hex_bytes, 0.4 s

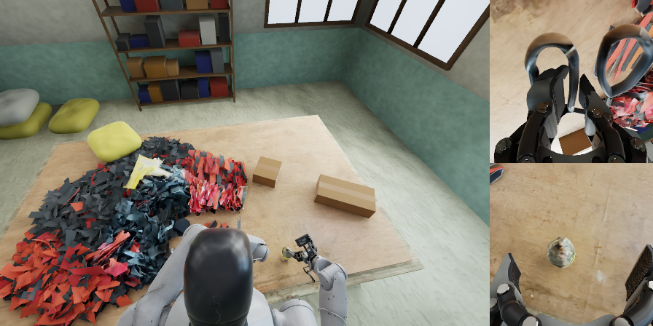R 292 1116 400, -38 57 73, 89 -1 46, 121. L -9 1210 390, -29 93 24, -87 -36 34, 10. Camera 1324, 1 75 66, 100 -1 0

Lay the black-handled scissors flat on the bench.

8008008008008008000007E45618629517CB9D0FFF
